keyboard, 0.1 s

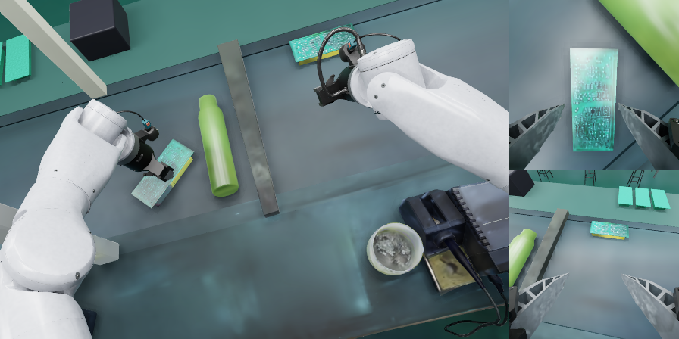R 66 675 448, -19 81 55, 94 -1 35, 82. L -389 818 343, 5 100 8, 83 1 -56, 82. Camera 857, -16 92 37, 99 17 0

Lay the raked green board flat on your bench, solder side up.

L> f3
